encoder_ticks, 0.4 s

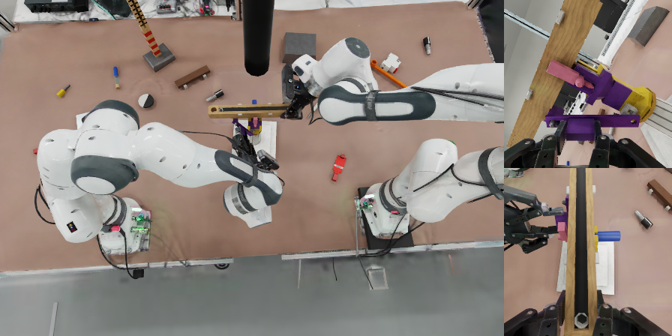R joints 65 -21 -16 -149 19 148 -53, 295 -127 278, 2 41 -91, 100 -3 1, 34. L joints -63 31 -32 -121 86 79 -88, 248 29 216, 98 14 -13, -5 -49 -87, 34. Camera -177 11 1164, 29 -1 -96, -6 -100 0
2788,1807,1861,353,2260,3732,1449,34,1334,2396,1679,672,3030,2943,1046,34

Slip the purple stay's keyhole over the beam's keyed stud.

2788,1807,1861,353,2260,3733,1447,0,1327,2410,1684,696,3023,2927,997,0
